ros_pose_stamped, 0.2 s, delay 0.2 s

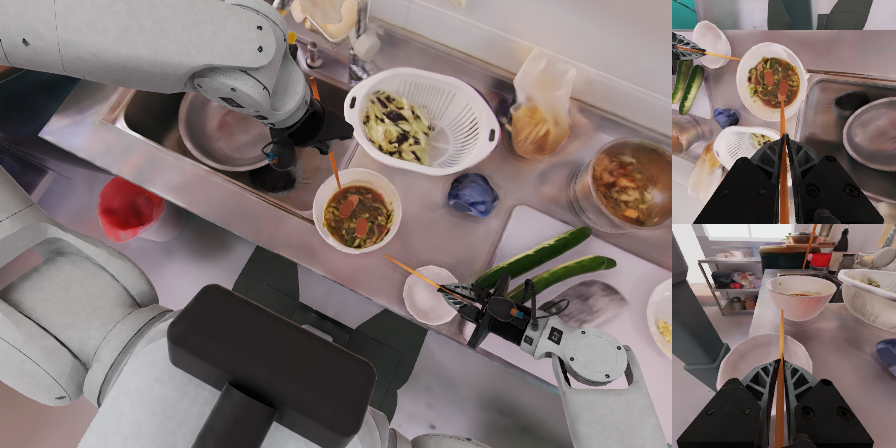R 250 -190 67, 7 86 -50, 100 -8 0, 7. L 351 107 218, 17 -29 -94, -12 94 -31, 6. Camera 116 -25 802, 21 10 -97, 45 -90 0
right_pose: {position: {x: 0.2496, y: -0.1901, z: 0.0667}, orientation: {x: -0.636, y: -0.588, z: -0.368, w: 0.339}}
right_gripper: {position: 0.0066}
left_pose: {position: {x: 0.3509, y: 0.1070, z: 0.2185}, orientation: {x: -0.071, y: 0.983, z: -0.153, w: 0.076}}
left_gripper: {position: 0.0059}

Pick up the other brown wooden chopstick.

right_pose: {position: {x: 0.2623, y: -0.1721, z: 0.1221}, orientation: {x: -0.588, y: -0.650, z: -0.370, w: 0.307}}
right_gripper: {position: 0.0000}
left_gripper: {position: 0.0000}
